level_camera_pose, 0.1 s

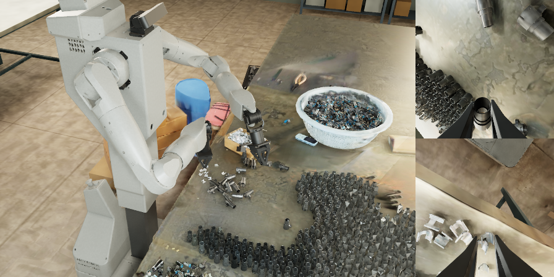R -18 1293 1671, 2 100 0, -20 0 98, 21. L 246 1198 1563, 25 87 -43, -38 50 78, 19. Camera 1310, 0 56 83, 100 0 0
R496823668502600500480500598021 L562799641525587457462550578019

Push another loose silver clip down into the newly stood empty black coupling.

R494824668501600500480501598015 L562799632519581445455557569016
